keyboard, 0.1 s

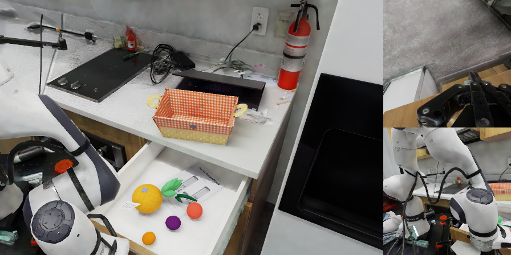R -208 749 323, 6 99 14, -67 -6 74, 0. Camera 836, 0 62 78, 100 0 0

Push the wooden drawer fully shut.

> d6 w11 i1
